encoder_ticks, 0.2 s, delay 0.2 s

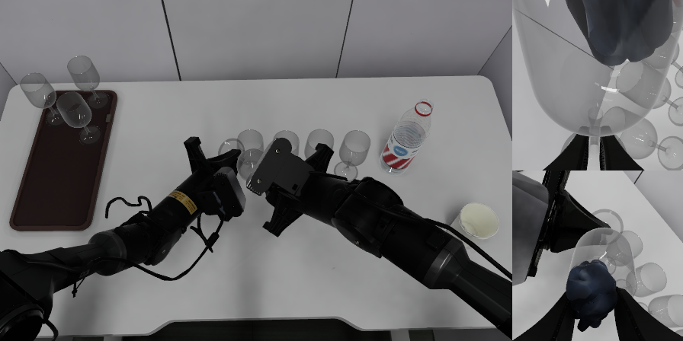R joints 45 85 -66 -10 33 -9, 302 -24 260, 55 43 -71, 78 -57 26, 27. L joints -35 99 -41 2 -39 57, 381 41 190, 78 -56 -26, -50 -32 -81, 7. Camera -4 1 866, 47 0 -88, 0 -100 0
2561,3014,1300,1939,2424,1948,27,1650,3173,1584,2067,1605,2692,7

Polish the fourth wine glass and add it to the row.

2558,3005,1285,1952,2448,1928,0,1650,3173,1584,2067,1605,2692,0
